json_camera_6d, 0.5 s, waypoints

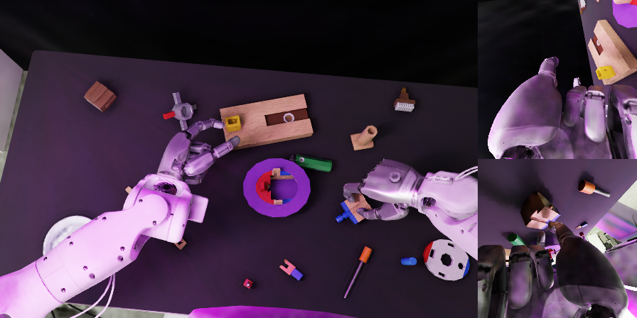R 255 101 902, -27 40 88, 57 80 -19, 18, tips -44 -82 197, -41 -106 196, -24 -78 97, -4 -79 90, 16 -86 80. L -23 -44 826, 90 -31 32, -43 -44 78, 59, tips -51 67 197, -50 138 198, -24 82 99, -5 83 92, 16 87 82. Camera 953, 0 -26 -97
{"right": {"position": [0.255, 0.101, 0.902], "rotation": [0.779, -0.448, 0.439, 0.568, 0.800, -0.191], "gripper": 0.018, "thumb": [-0.044, -0.082, 0.197], "index": [-0.041, -0.106, 0.196], "middle": [-0.024, -0.078, 0.097], "ring": [-0.004, -0.079, 0.090], "little": [0.016, -0.086, 0.080]}, "left": {"position": [-0.023, -0.044, 0.826], "rotation": [0.104, 0.840, 0.533, -0.432, -0.445, 0.785], "gripper": 0.059, "thumb": [-0.051, 0.067, 0.197], "index": [-0.050, 0.138, 0.198], "middle": [-0.024, 0.082, 0.099], "ring": [-0.005, 0.083, 0.092], "little": [0.016, 0.087, 0.082]}}

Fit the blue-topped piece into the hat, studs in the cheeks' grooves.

{"right": {"position": [0.267, 0.106, 0.904], "rotation": [0.796, -0.394, 0.460, 0.530, 0.821, -0.214], "gripper": 0.024, "thumb": [-0.044, -0.082, 0.197], "index": [-0.041, -0.105, 0.196], "middle": [-0.024, -0.078, 0.097], "ring": [-0.004, -0.079, 0.090], "little": [0.016, -0.086, 0.080]}, "left": {"position": [-0.023, -0.044, 0.826], "rotation": [0.103, 0.840, 0.533, -0.432, -0.445, 0.784], "gripper": 0.061, "thumb": [-0.050, 0.067, 0.197], "index": [-0.050, 0.137, 0.198], "middle": [-0.024, 0.082, 0.099], "ring": [-0.005, 0.083, 0.092], "little": [0.016, 0.087, 0.082]}}
